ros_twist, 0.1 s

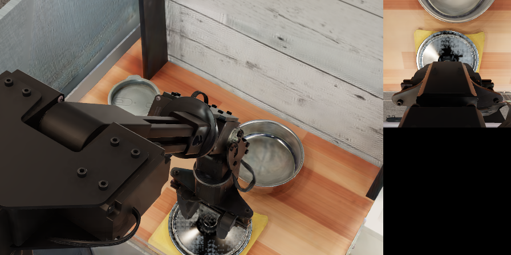R 243 18 34, -3 -1 -100, 6 -100 0, 34. Camera 2 -137 628, 45 33 -83, 59 -80 0

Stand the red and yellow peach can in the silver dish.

twist: {linear: {x: 0.053, y: 0.158, z: 0.079}, angular: {x: -0.01, y: 0.03, z: 0.04}}
gripper: {position: 0.034}
